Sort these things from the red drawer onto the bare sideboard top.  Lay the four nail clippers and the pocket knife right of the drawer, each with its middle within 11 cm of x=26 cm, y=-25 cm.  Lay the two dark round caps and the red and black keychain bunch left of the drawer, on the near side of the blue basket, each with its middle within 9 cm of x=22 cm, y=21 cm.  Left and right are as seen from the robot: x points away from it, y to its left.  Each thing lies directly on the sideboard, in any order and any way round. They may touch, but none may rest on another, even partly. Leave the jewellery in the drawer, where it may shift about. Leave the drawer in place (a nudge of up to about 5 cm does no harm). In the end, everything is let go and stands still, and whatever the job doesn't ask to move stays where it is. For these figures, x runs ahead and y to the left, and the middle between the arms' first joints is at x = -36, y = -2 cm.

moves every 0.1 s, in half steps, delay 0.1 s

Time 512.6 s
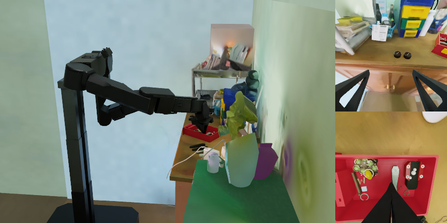C520 R547688672519597515575495434000e473618629 L513682753593535492492498400099e398695774

R520464502506504495500
R516466501504502495500
R512468502
R514468502
R514468502
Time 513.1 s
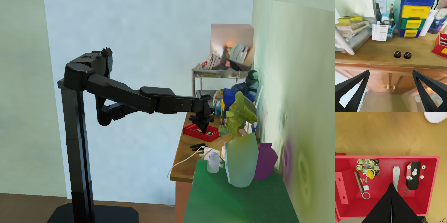C520 R547687673518597516575497434000e473617631 L513682753593535492492498400099e398695774

R510474501
R504488499
hold
hold
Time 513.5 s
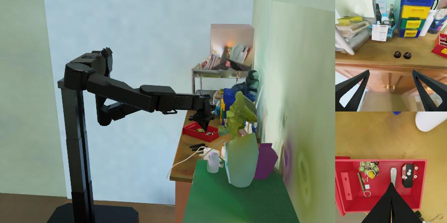C520 R549684673519597517575496434000e473616630 L513682753593535492492498400099e398695774

hold
R500510500500502500527
R502518499500504500527
R501526498500504500521
R500528494499506502500
R497532497
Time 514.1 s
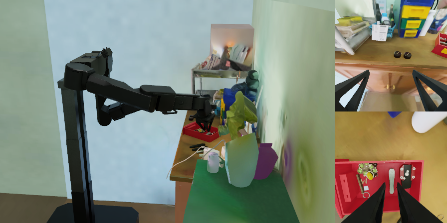C520 R550684673521596518573496432026e474616631 L513682753593535492492498400099e398695774

R494532498
R494532500
R494534500
R492536500
